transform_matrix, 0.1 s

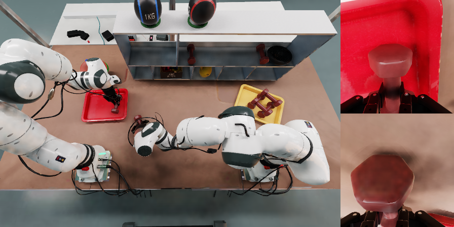R 225 247 28, 62 28 -73, -49 87 -8, 27. L 370 434 32, -34 -7 -94, -11 -99 12, 27. Camera -46 20 935, 35 1 -94, 0 -100 -1
right matrix: -0.612 -0.493 0.619 0.225 -0.411 0.866 0.283 0.247 -0.676 -0.081 -0.733 0.028; gripper: 0.027
left matrix: 0.935 -0.110 -0.338 0.370 -0.143 -0.987 -0.074 0.434 -0.325 0.118 -0.938 0.032; gripper: 0.027

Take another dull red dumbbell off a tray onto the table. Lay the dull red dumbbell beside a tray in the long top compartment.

right matrix: -0.617 -0.493 0.613 0.223 -0.411 0.867 0.282 0.245 -0.670 -0.078 -0.738 0.030; gripper: 0.000
left matrix: 0.935 -0.111 -0.338 0.372 -0.144 -0.987 -0.073 0.434 -0.325 0.117 -0.938 0.035; gripper: 0.000
